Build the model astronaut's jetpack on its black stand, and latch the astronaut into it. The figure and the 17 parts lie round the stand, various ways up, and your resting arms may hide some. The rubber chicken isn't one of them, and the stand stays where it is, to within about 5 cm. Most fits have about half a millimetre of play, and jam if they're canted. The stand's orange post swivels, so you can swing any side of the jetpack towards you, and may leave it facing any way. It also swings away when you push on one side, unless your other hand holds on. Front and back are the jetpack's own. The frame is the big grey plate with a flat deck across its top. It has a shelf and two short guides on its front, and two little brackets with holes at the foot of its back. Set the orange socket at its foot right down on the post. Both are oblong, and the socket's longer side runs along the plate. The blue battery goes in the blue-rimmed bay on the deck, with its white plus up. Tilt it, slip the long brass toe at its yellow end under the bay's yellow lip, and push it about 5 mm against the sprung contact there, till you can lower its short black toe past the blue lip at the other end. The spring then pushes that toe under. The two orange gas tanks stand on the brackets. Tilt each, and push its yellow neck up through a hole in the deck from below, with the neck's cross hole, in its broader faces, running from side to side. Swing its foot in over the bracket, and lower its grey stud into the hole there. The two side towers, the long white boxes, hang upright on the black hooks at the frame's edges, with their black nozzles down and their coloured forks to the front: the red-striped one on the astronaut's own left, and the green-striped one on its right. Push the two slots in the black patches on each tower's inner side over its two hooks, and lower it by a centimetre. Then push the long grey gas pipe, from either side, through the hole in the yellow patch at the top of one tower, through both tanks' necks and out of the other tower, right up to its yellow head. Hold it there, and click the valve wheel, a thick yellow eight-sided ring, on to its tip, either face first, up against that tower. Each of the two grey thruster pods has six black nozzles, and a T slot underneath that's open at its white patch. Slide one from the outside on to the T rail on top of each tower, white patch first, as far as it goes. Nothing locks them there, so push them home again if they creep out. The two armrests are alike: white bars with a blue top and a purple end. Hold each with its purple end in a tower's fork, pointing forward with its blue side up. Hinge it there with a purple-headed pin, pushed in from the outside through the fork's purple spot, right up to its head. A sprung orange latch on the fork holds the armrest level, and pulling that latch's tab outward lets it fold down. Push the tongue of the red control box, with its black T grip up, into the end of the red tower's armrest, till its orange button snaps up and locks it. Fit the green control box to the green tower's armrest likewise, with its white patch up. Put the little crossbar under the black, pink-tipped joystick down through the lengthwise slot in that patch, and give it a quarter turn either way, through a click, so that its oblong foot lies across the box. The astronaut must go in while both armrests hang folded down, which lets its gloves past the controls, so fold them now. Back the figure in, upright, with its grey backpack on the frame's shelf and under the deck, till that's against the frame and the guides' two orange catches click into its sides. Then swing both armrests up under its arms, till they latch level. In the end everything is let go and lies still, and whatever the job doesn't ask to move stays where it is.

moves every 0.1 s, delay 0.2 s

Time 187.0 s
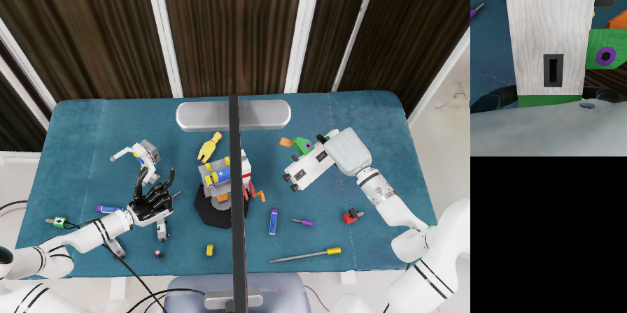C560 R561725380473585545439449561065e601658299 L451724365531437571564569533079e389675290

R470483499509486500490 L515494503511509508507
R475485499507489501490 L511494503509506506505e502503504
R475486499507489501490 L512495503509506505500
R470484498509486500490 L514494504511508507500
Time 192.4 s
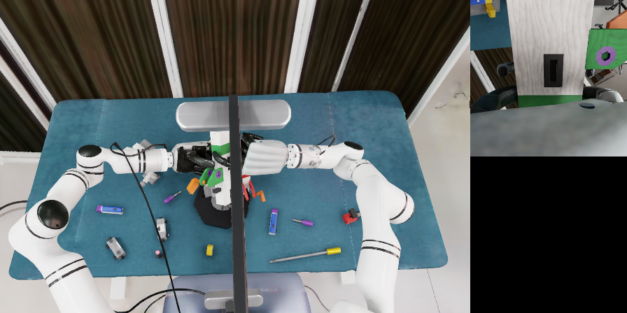C560 R495701366420547538440445441065e578685326 L493706363579454460561554558085e410673311

L500500500500500500460
R499499498 L500501501500500500460
R499499498 L500501501500500500460
L500500501500499500460
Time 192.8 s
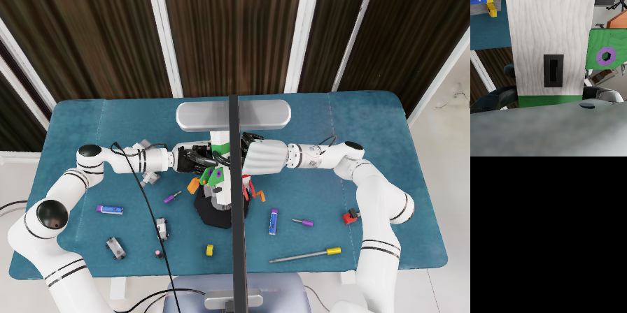C560 R495701367421547538440446442066e578685325 L493705363579454460561554558065e410673311

hold
hold
hold
hold
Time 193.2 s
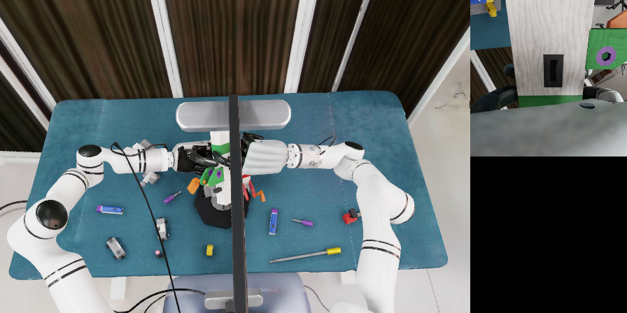C560 R495701366421547539440446442066e578685325 L493705363579454460561554558065e410673311

R500500499500499501534
R500500499500499501534
R499499499500499500525
R500502502500501499506
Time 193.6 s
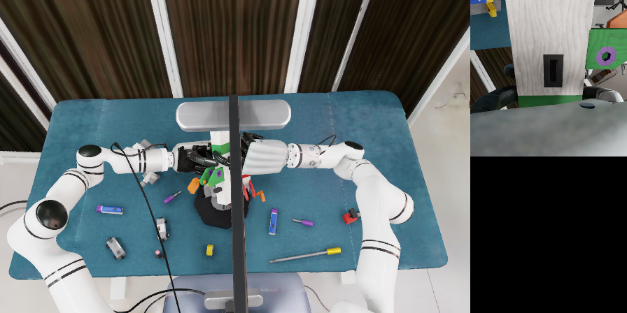C560 R495701366420546538441445441074e578685326 L493705363580454461560554559065e410673311

R501502501
R501502500
R502502501
R509496497
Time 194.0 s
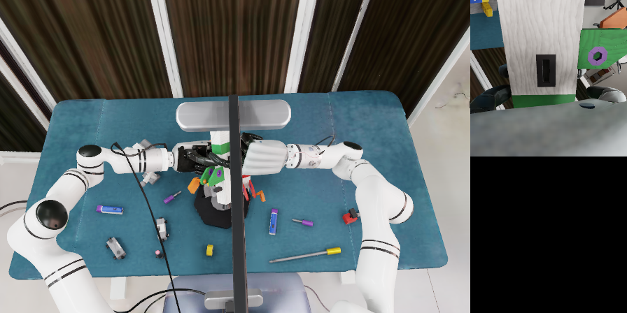C560 R495700366420546538441445441086e578685325 L493705363580454461560554559065e410673311

R517490492
R521487490 L489500490505495499490
R521488490 L477499480510490498490
R513493494 L481499487505491498490
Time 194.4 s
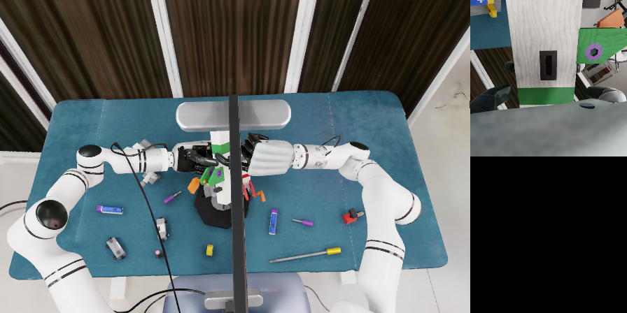C560 R499698364420546538441445441087e581682324 L493705362580455460560552560065e409672309

R519501497500504499500 L483504495503491499490
R529507497499508498500 L481510494505489500490
R535508498497509498500 L476514494504488501490
R530515503495509496500 L478515497503488502490
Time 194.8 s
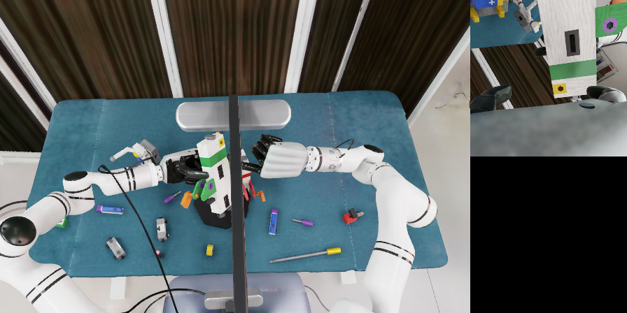C560 R507696362421547541438445443087e586678321 L486707356584457465553544572065e399669300

R526523507494510495500 L480517499503488502490
R524528509493510494500 L480519499503488502490
R522529510492509494500 L482520501503488502490
R520530510492508494500 L484521502503488503490e481522477
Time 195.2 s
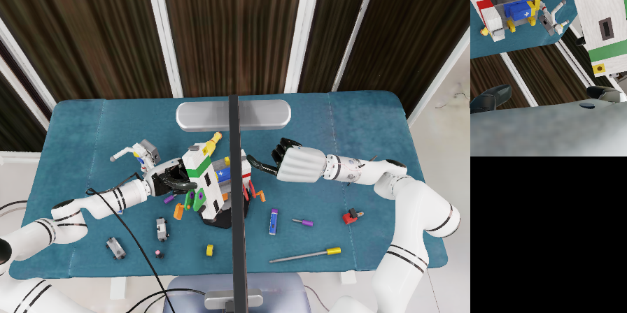C560 R518703364430554547428446456087e593675316 L477714354590463476539540583065e391672290

R519530510492508494500 L485521503502489503490e482526475
R512519506495506497500 L489514502501493501490
R512520504495505497500 L490515503502493501490
R516526504494506495500 L490519504504491503490
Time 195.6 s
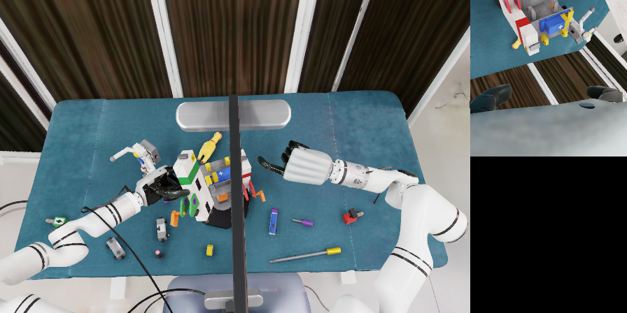C560 R526715368441565548420449469087e596676314 L471722355594468488524538590065e384680281

R520532504492508493500 L487523505502489504490
R513520502495505496500 L492514503500493501490
R515519500495505496500 L493514504501493501490
R519524497493507495500 L492519505504492504490
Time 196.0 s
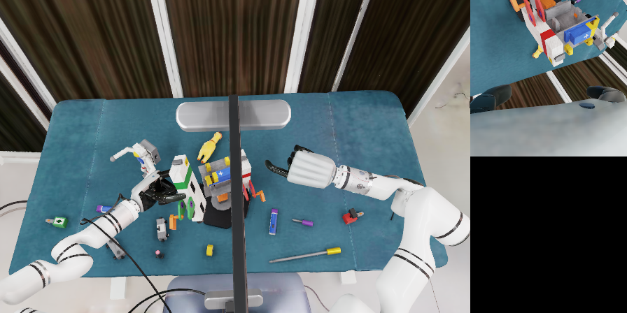C560 R532725370449572547414453480087e598677313 L467729356597475498511534593065e381692272

R523529495492508493500 L489524507503490503490
R515518497495505496500 L493514505501493501490
R517517496495505496500 L495514506502493501490e518549473
R522521493494506494500 L494520507505492505490
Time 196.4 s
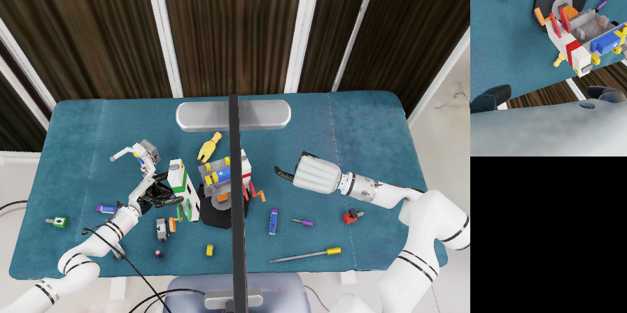C560 R539734369459580544410458492087e600676310 L463737358598481507499529596065e383709262

R527526491493508492500 L492526508504491505490
R517516493495505495500 L495516506502494502490
R518515493495504496500 L497517508503494503490e524529489
R522519492494505496500 L497522511505493506490
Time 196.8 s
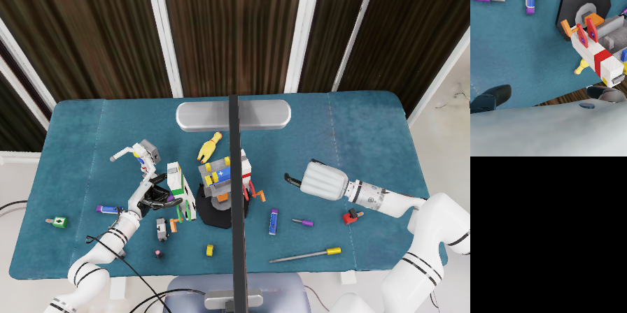C560 R547742367469586541406465502087e602674308 L460745360598487516488524596065e392727253

R528525490493506495500 L496527512505491506490
R518515493496504496500 L498517507503494503490
R507506497 L502516509503495503490
L505519512506495505490
